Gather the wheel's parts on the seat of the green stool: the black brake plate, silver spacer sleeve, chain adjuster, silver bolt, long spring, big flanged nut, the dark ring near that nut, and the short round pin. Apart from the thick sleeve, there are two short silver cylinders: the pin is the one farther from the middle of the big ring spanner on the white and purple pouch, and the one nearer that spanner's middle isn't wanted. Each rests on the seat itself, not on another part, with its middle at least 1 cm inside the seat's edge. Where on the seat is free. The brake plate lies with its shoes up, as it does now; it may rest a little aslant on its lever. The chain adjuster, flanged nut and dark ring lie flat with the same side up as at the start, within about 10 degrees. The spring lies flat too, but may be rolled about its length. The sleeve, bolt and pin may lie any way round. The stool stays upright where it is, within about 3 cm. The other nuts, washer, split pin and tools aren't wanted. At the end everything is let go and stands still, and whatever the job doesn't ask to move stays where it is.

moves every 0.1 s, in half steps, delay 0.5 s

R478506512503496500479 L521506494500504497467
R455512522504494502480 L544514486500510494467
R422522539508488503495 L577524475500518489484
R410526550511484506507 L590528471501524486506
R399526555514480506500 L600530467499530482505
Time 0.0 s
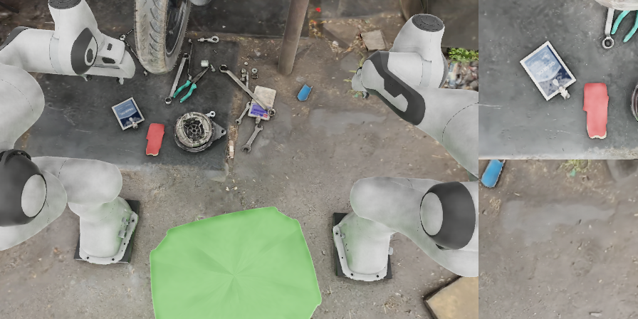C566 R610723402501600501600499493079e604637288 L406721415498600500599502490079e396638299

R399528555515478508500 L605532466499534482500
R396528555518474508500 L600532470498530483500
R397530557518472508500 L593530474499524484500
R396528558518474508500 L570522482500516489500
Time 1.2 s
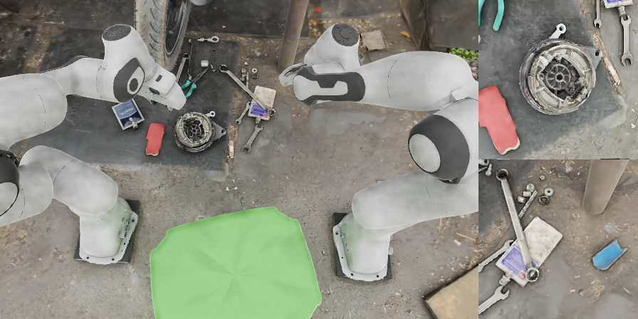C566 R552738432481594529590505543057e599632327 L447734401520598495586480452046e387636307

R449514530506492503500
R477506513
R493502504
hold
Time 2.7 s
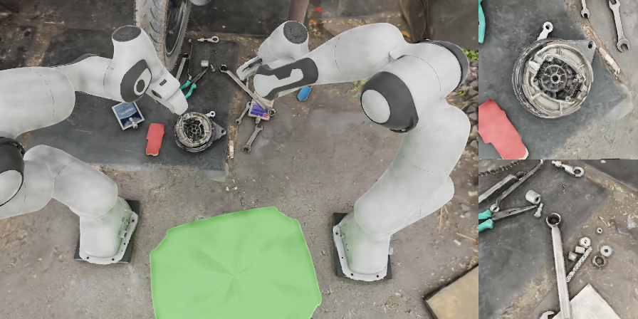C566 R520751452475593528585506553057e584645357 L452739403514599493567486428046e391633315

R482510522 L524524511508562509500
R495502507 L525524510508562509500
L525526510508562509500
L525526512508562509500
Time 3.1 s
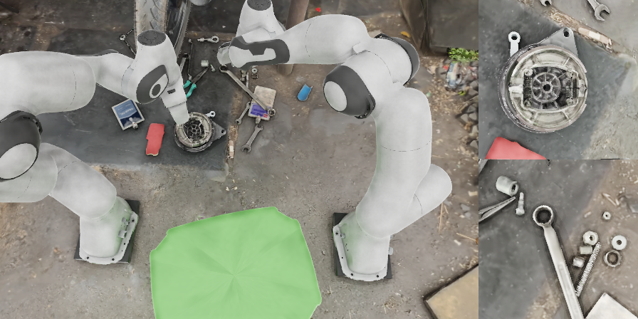C566 R508761467489599506592508537057e574659371 L457745405504600495527494404046e396631326

L525526512508560509500
L526526511508560509500
L528526510508562509500
L529528511508562509500
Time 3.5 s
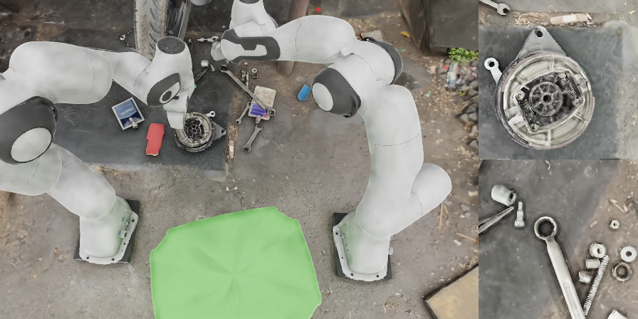C566 R505762470490599504593508536057e571666376 L462750407497600500480499402046e402631334

L531532513510562507500
L535534514510562507500
L536536513507548507500
L538536514505532506500
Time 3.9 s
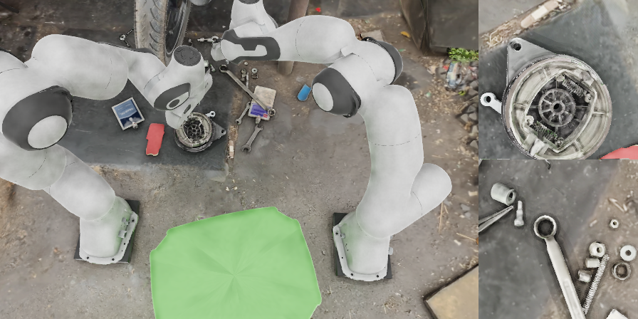C566 R505763470490599505593508536057e571666376 L468756409492599508437501422046e408632341

L524520511504516502500
L508506503
L499494499
L500496497
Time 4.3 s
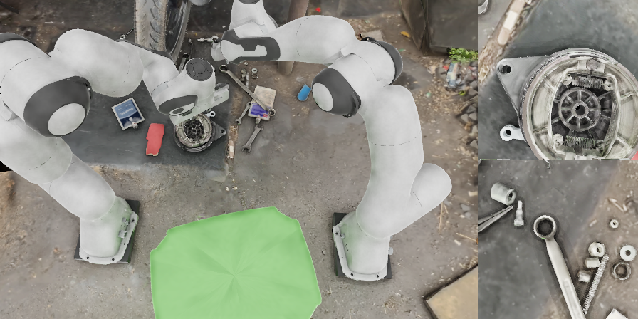C566 R505763470490599505593508536057e571666376 L474763412491598517410500456046e414634348

hold
hold
hold
hold
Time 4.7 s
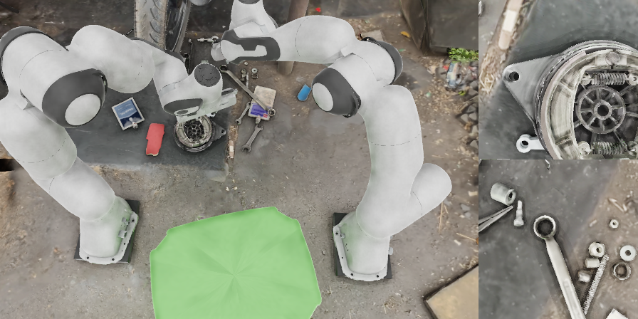C566 R505763470490599505593508536057e571666376 L477766414492598519407500462046e417635353

R507516513499494501481 L502516496
R515532525494490503481 L502534493
R525558545487480504493 L503558492497502500500
R526568555483470505509 L504566496
R522566556483472505500 L504560504
R519562550484476506500 L501552507
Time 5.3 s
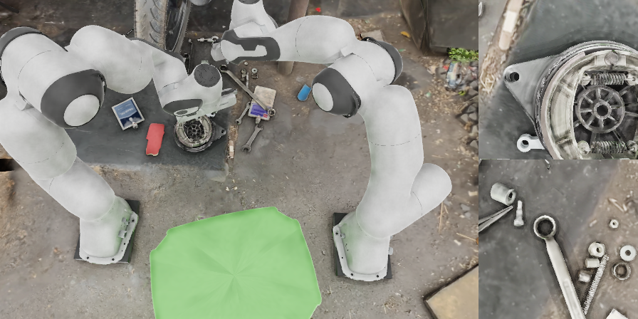C566 R506763470490599505592508538045e571668378 L477766413492598520407500463046e418636354

R513544537490484504500 L500534508
R511532530494494503500 L500524508
R502510514 L501508504500500500460
R497500503 L501504501500500500460
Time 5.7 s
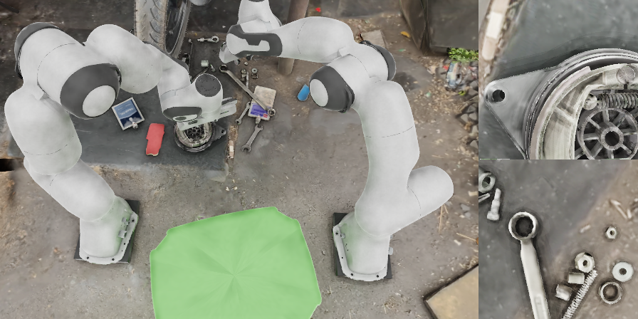C566 R512777480488599493584514552037e573680386 L478779411492598518407499463046e423640360

R497496500 L501500501500500500471
L501500501500500500471
L501500501500500500471
hold
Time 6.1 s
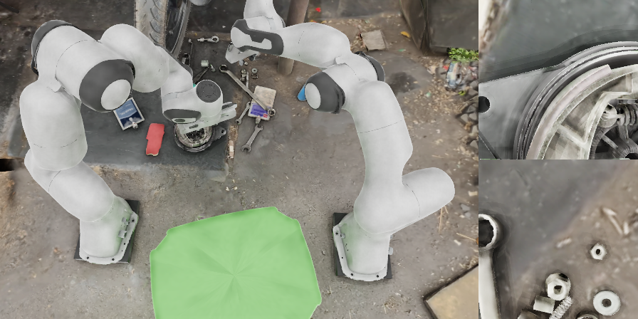C566 R515785486488598487580517557037e574693391 L477784412492598518407499463029e427643365

hold
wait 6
R496514504 L500474497
R488528508 L499446496
R484546512 L497404494501494501490
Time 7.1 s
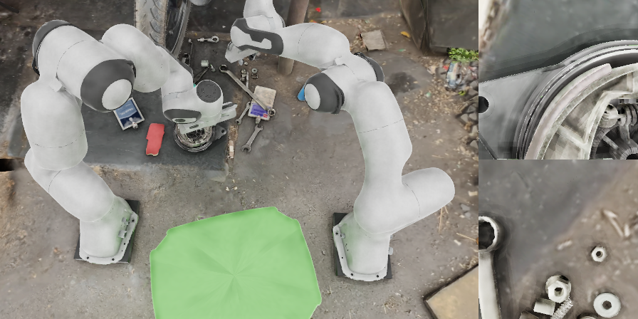C566 R514784486487598487580518558037e573696392 L477784413492598518407499463029e426642364

R483552511499500501500 L492380491501488501490
R489546502 L493372487500484500490
R494538497 L495372486500482500490
R496522493 L495370488499480501490
R497516494 L496368490500478503490
R500508497503500500463 L499368487500476503490
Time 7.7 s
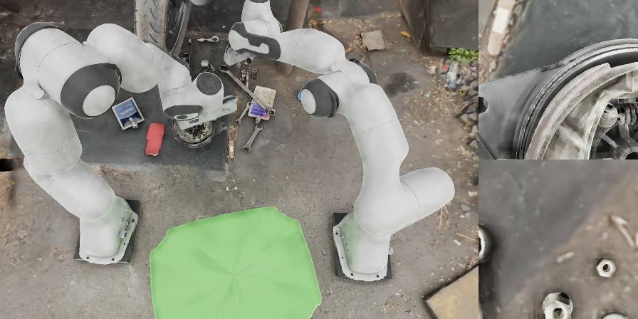C566 R512793487487598486580519558037e572704392 L478769412491598518409499459029e419637354

R500504500503500500463 L496372484500474503490
R501498499501500499479 L496376469499472501490
R501504499499500499482 L495378459501472501490
R500500500500500500482 L496388433501472501490
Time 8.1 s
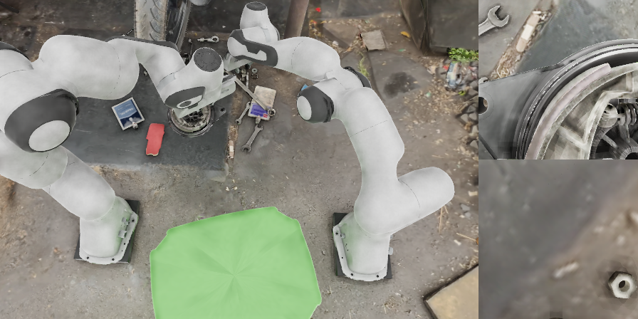C566 R511799486486598486580519557037e571710392 L477742410489598516416500446029e406631336

R500500500500500500482 L493398419501470501490
L491418402500470503490
L493430395501470501490
L495448385501470501490
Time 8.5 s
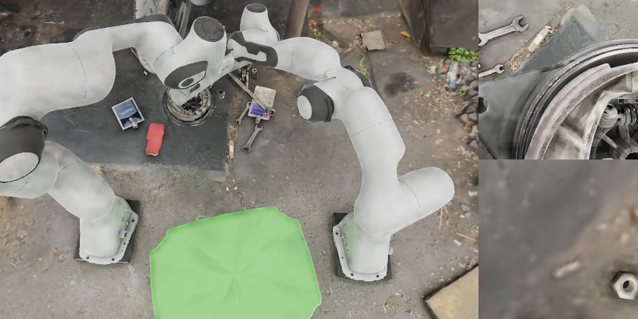C566 R511799486486598486580519558018e571709392 L477716404486598513429499430029e397631323

L492456382501470501490
L489468379501468501490
L492474379501468501490
L494480378501470501490
